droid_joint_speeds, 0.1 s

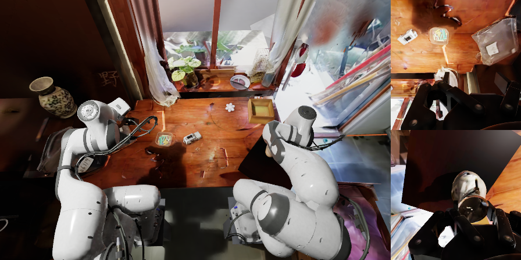R joints -16 -40 -15 -164 -11 135 -4, 314 -450 239, 17 -5 -98, 30 95 0, 55. L joints 3 -62 8 -160 3 126 7, 347 333 392, 45 -1 -89, 2 100 0, 89. Camera -198 0 1203, 52 0 -85, -2 -100 -1

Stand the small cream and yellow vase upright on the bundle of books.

[0.01, -0.01, -0.01, 0.01, 0.01, -0.01, -0.01, 0.00, 0.00, 0.00, 0.00, 0.00, 0.00, 0.00, 0.00, 0.00]
